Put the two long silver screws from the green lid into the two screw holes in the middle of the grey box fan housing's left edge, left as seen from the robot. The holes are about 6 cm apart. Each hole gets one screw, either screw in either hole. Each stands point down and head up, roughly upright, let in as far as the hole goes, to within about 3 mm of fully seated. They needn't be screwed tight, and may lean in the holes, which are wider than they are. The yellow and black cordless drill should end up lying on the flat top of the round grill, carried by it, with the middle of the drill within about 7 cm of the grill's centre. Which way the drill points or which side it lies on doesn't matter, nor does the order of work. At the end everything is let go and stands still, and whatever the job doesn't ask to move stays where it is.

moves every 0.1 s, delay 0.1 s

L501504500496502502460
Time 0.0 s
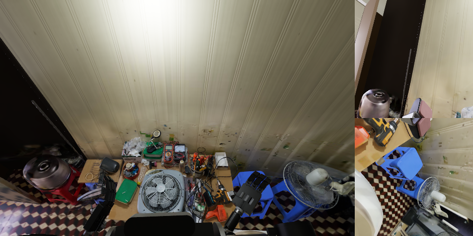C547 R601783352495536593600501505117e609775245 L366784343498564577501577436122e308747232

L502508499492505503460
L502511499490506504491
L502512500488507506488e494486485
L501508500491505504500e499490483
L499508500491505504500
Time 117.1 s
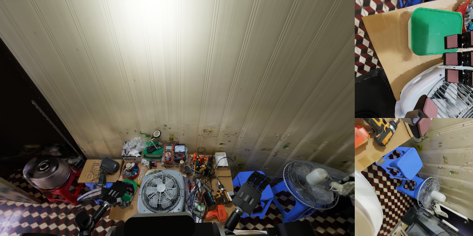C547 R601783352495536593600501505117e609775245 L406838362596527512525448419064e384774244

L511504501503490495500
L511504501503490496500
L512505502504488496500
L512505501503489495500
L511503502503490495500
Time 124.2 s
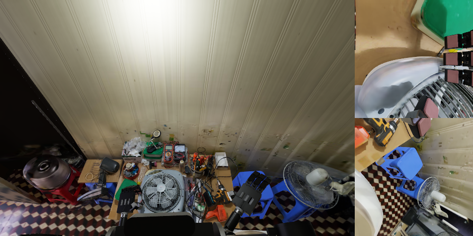C547 R601783352495536593600501505117e609775245 L423851367584511552551452429064e402770252

L502496494494501501500
L502497494493501501500
L502498495494501502500
L501499497496501501500
L501499498497501501500
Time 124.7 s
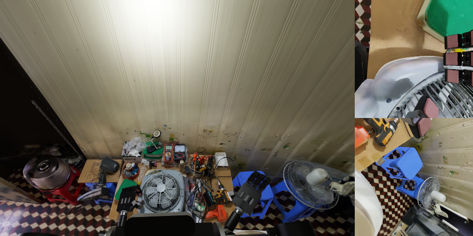C547 R601783352495536593600501505117e609775245 L424850365585518549550445433064e406769245

L501500498497500501500
L501499497496500501500e492502491
L501499498e490503493
hold
hold
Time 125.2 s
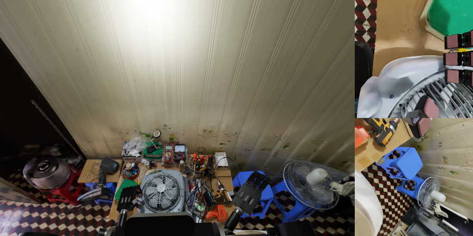C547 R601783352495536593600501505117e609775245 L424849364585521548551443436064e405769242

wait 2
L500501499
L500501498
L500501498
L500500498500500500507
L500500498500500500507
L500501497e494502497
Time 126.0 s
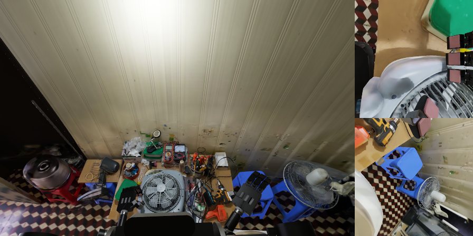C547 R601783352495536593600501505117e609775245 L424850363585521548551443436071e404769241

L500501497e493502497
L500501497
hold
hold
hold
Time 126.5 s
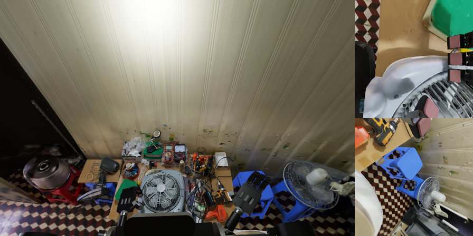C547 R601783352495536593600501505117e609775245 L424850362585521548551443436070e403769240

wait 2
L500499499
L500499498
L501499498
L501499498
L500499498500500500507
L500499498500500500507
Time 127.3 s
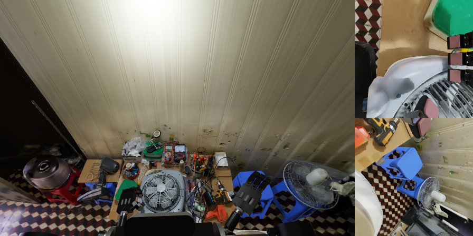C547 R601783352495536593600501505117e609775245 L424850361585521548551443436076e403769239

L500500498
L500500497e494502497
L500499497e493502496
hold
hold
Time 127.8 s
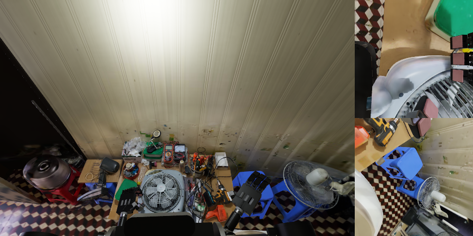C547 R601783352495536593600501505117e609775245 L424849360585521548551443436076e402769237

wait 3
L500500501500500500508
L499500502500500500508
L499499502
L500499502
L500500502
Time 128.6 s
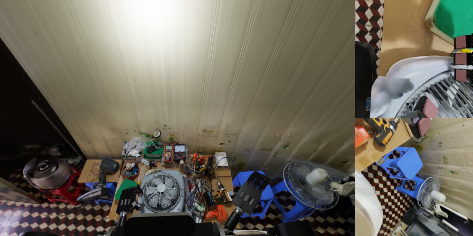C547 R601783352495536593600501505117e609775245 L424849361585521548551443436084e401769238

L500500503
L500500503
L500500503
L500500503
L500500503
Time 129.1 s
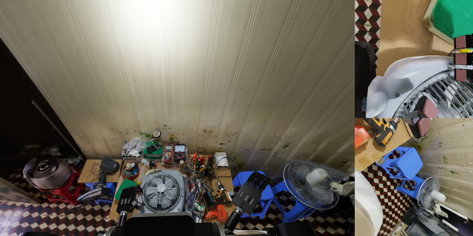C547 R601783352495536593600501505117e609775245 L424849362585521548551443436084e401770239

L500500502
L500500502
hold
hold
hold
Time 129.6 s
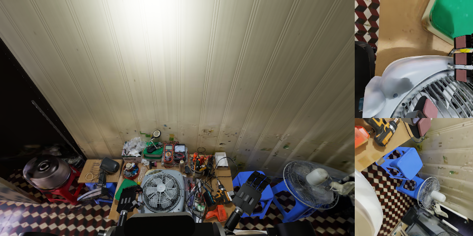C547 R601783352495536593600501505117e610775245 L424849363585521548551443436084e401770239

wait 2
R498505502498496500478 L499497501
R495510504496492500478 L499495501
R497508503497494499500 L500497500
R497508503497494499500 L500497500
R495510504496492500500 L500495500
R496511504496492500500 L500494500
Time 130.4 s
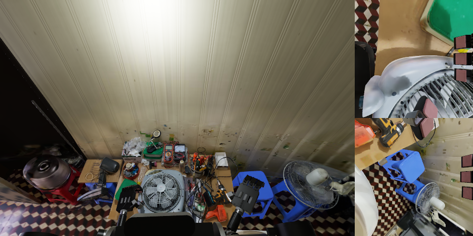C547 R599788354483543589598502518095e616774243 L424847363585521548551443436084e401770238

R497510504497493499500 L499495500
R497510504497492499500 L497493500
R496511504496491500500e513495493 L495489499
R496511504495492500500e511495493 L494488499
R497510503496493499500 L494489499
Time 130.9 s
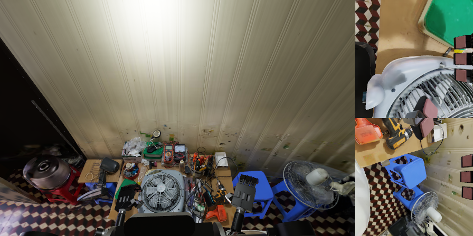C547 R596794356469550581594503535095e625771242 L422842363585521548551442436084e398770234

R497509504497492499500 L494489499
R496510505496492500500 L494489499
R497509505496492500500 L493488500
R497509505496492499500 L493488500e484502494
R499506503498496499500e504497497 L496493499
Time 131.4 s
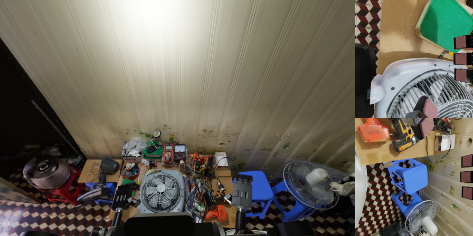C547 R593799358458556572588505547095e632769243 L418836363585521548551443436084e393770231

R499505503498496500500e503498496 L495494498500500499500
R497508503497494500500 L492491499500500498500
R498507504497494499500 L491490499
R498508504497493499500 L490490498501500499500
R498508504497493500500 L490491498
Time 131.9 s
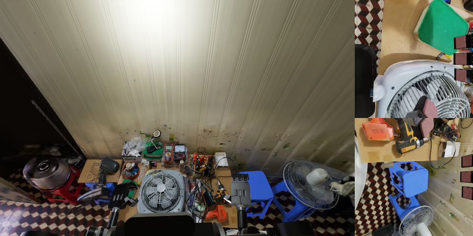C547 R592803360451559564582507556095e636767243 L414831362585519549549442435084e385771228

R498507504497495500500 L490492498500500498500
R498505504498495500500e505497500 L489492498500500497500
R498506504498495500500e506497499 L488493498500501497500
R499507503497495499500 L488494498500501497500
R499506503498495499500 L488493498501500498500
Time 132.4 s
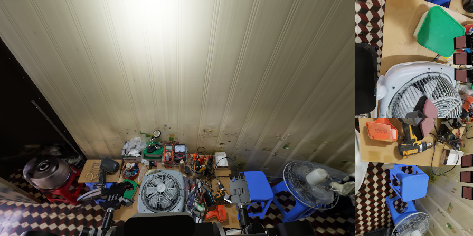C547 R590807362445563555576510565095e642765245 L408827361587514548546439435084e376771226

R499505503498495500500 L488493497500500498500
R499505503498496500500 L490495498500500498500
R499505504498496500500 L490495498501500498500
R498506503498495500500 L489494498500500497500
R499505504498495499500e504498502 L488493498500500497500
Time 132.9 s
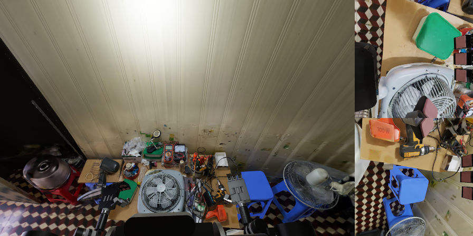C547 R589810364441564548570512570095e646763248 L403824360587509548543438435084e368770224

R498506504497495499500e504498503 L488493498
R498506503498496500500 L488494497500500498500
R499506504498495500500 L488493497500500497500
R499505503498496500500 L491495498
R500504503498496500500 L491495498500500498500
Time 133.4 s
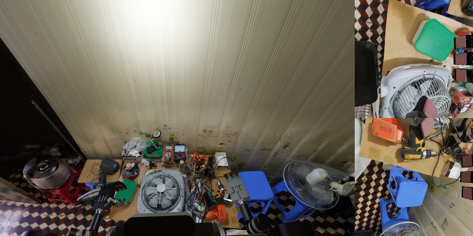C547 R588813365438567540564514575095e649761251 L397820359587506549541436434084e360769223

R498506503498495500500 L489494498500500497500
R499506504498495499500 L488494498500500497500
R498506504497495499500 L488493498500500497500
R498506505498495500500 L488493498501500498500
R498506505498495500500 L488494497501500498500
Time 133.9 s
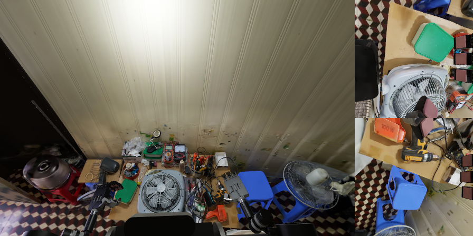C547 R586817367434569530556518581095e654759257 L390816357587500549537435434084e352766221

R499505503498496499500 L490495498500500498500
R499504503498496500500 L490495498500500498500
R499505503498496500500 L489494498500500497500
R499506504498495499500 L488494498500500497500
R498506504497495500500 L488494498500500497500
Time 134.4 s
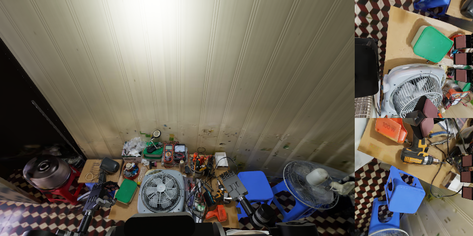C547 R585820368433571522549521584095e658757262 L385813356587495549534433434084e347764220

R499506504498495500500 L488493497
R499506504498495499500 L487493497500500498500
R499505503498496499500 L490495498500500497500
R499505503498496500500 L490496498500500498500
R499508503498496500500 L489494498501500498500
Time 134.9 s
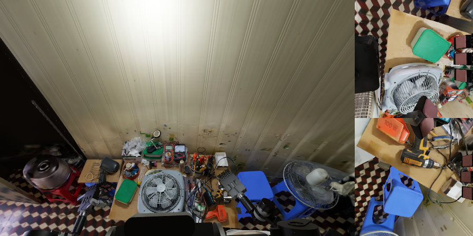C547 R583823370431572513542525587095e661754269 L379810355587491549530432434084e341761219

R499508504498495500500 L488493498501500497500
R498508503498495500500 L488494498500500497500
R500508503498496499500 L488494498500500497500
R499509502497495499500 L488494497
R499507503498496500500 L490495498500499498500
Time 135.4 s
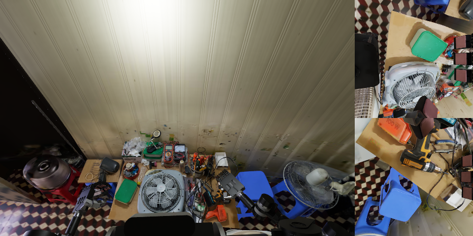C547 R582828371431573503534528590095e663751276 L373806354586486549527431433084e336759218

R499508503499497500500e500500506 L495498499
R498513500498496500500
R498514500498496500500
R498513501498496499500
R498513500498496500500
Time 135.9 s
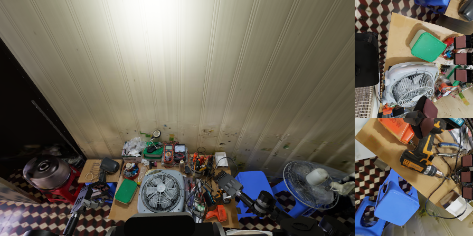C547 R582834371432573496528531591095e663750281 L372806353586485549527431433084e335758217

R498513501498495500500
R498512500498496499500
R499511501499497500500
R499513500499497500500
R499513500498498500500
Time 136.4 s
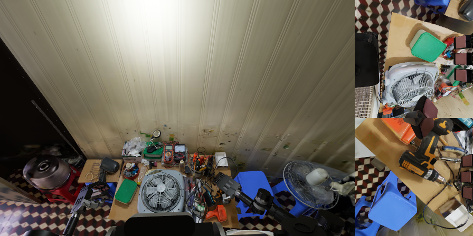C547 R581841371432573489521534592095e662750286 L372806353586485549527431433084e335758217

R498511500499498500500
R499511500499497500500
R499510499
R499508501499498499500
R499507500
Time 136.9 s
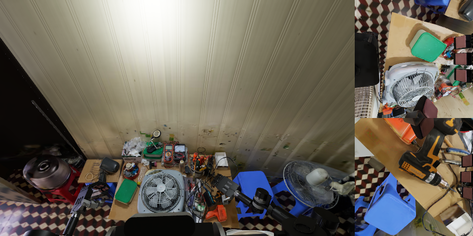C547 R580846371433573484518536592095e660751288 L372806353586485549527431433084e335758217

R500506500
R500506500
R499506500
R499506500
R500505500
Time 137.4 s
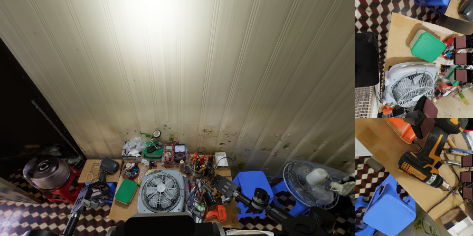C547 R580850371434573484517536592095e659752289 L372806353586485549527431433084e335758217

R500504500
R500504500
R500504500
R500503500
R499503499
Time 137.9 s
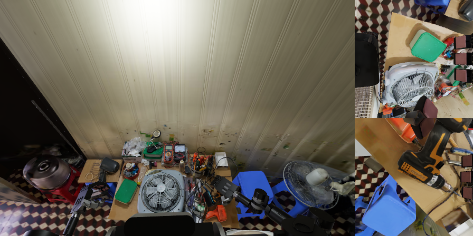C547 R580851372434573484517536592095e657753288 L372806353586485549527431433084e335758217

R499503500
R500502500
R500502500
R500503500
R500502500
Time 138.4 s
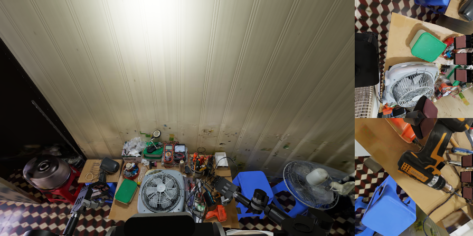C547 R580853371434573484517536592095e656754288 L372806353586485549527431433084e335758217

R500502500
R500502500
R499502500
R499503500e496505495
R500503500e496505494
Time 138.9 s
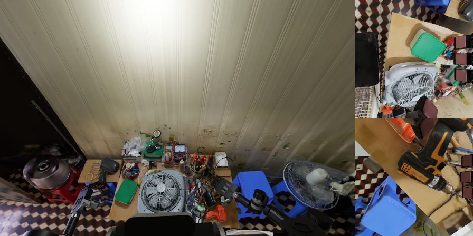C547 R580854371433572484517537591095e655755288 L372806353586485549527431433084e335758217

hold
hold
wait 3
R499501500
R499502499
R500502499
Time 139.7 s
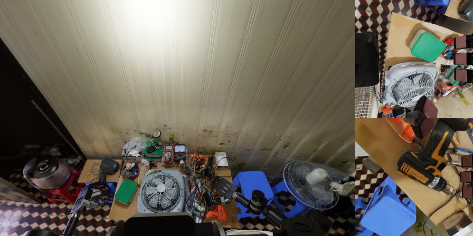C547 R580855371434573484517536592095e654756286 L372806353586485549527431433084e335758217

R500503500
R499503500
hold
R500501500
R500502500
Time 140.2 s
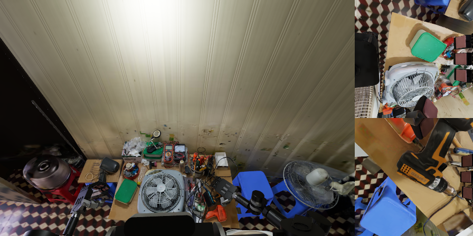C547 R580856371433573484517536592095e653757286 L372806353586485549527431433084e335758217

R500503499500499500500
R499503499
R499502500e495505494
R499502500e494506493
R500503500
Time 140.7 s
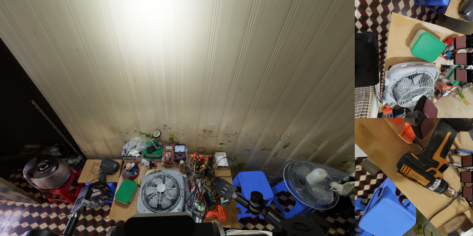C547 R579857371434573483516536592095e652759284 L372806353586485549527431433084e335758217

R500503499
R500502499
R499502500
R499503500
R500503499
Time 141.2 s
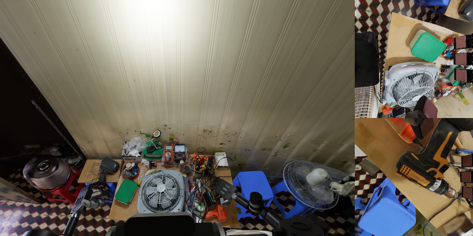C547 R579858371434573483516536592095e650760283 L372806353586485549527431433084e335758217

R500503499
R499503500
R499502500
R500502499500499501500
R500503499e494505494
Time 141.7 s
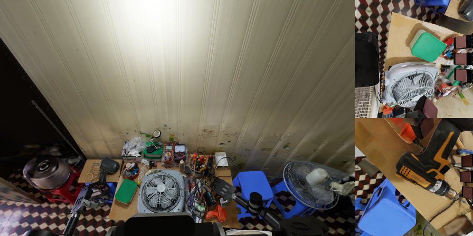C547 R579859371433573483515536592095e649761282 L372806353586485549527431433084e335758217

R500503500
R499502499
R499502499
R500503500
R500503500
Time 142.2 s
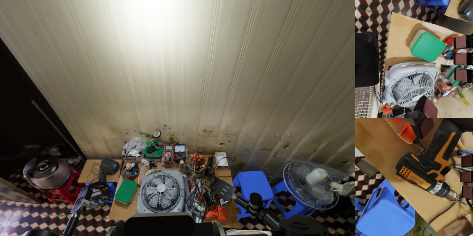C547 R579861371433572483515536592095e647762281 L372806353586485549527431433084e335758217

R499503499
R499503499
R500502499
R500502500e494504495
R499503500e493505495
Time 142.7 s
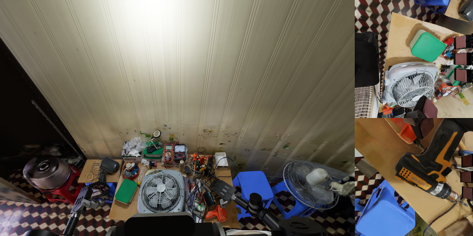C547 R579862370433572483515536592095e646763280 L372806353586485549527431433084e335758217

R499503499
R499502499
R499502500
R499503500500499500500
R499503499
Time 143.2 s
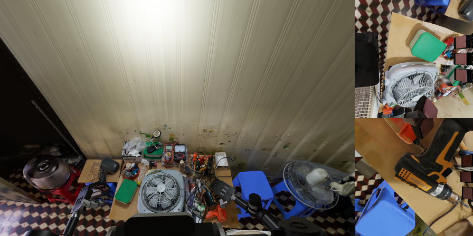C547 R578863370433572482515536592095e644765279 L372806353586485549527431433084e335758217

R500503499
R500503500
R499502500
R499502500
R499503500
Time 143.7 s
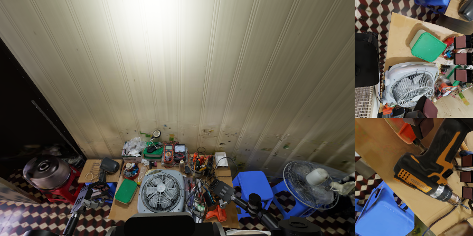C547 R578864370433572482514536592095e643765279 L372806353586485549527431433084e335758217

R499502500
R499502499
R499503499
R498503500
R498502500
